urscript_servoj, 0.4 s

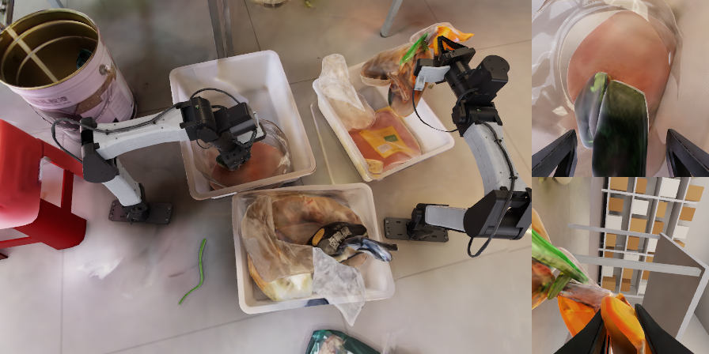R joints 0 69 60 8 -16 -98, 412 -401 382, 96 28 -1, -3 13 99, 20. L joints -70 93 93 -72 -9 -9, 144 127 209, 24 -23 -94, -85 -52 -9, 67. Camera -282 28 1020, 39 2 -92, 6 -100 1
servoj([0.0048, 1.1999, 1.0546, 0.1375, -0.2798, -1.7075]) # right
rq_move(203) # right
servoj([-1.2212, 1.6278, 1.6276, -1.2612, -0.1487, -0.1604]) # left
rq_move(82) # left

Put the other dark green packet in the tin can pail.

servoj([0.0163, 1.1319, 1.0314, 0.1036, -0.2866, -1.6505]) # right
rq_move(255) # right
rq_move(81) # left
